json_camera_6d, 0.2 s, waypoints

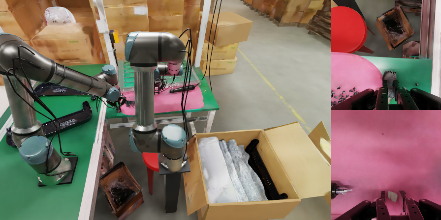R -69 -134 1381, 0 71 70, -97 18 -18, 30. L -327 -14 1252, 0 72 69, -98 12 -13, 14. Camera 1670, 0 -71 -70
{"right": {"position": [-0.069, -0.134, 1.381], "rotation": [0.253, 0.677, -0.691, -0.968, 0.176, -0.182], "gripper": 0.030}, "left": {"position": [-0.327, -0.014, 1.252], "rotation": [0.176, 0.684, -0.708, -0.984, 0.123, -0.126], "gripper": 0.014}}

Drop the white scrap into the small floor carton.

{"right": {"position": [-0.069, -0.133, 1.380], "rotation": [0.253, 0.677, -0.691, -0.968, 0.175, -0.182], "gripper": 0.000}, "left": {"position": [-0.322, -0.030, 1.219], "rotation": [0.230, 0.688, -0.688, -0.973, 0.151, -0.174], "gripper": 0.000}}
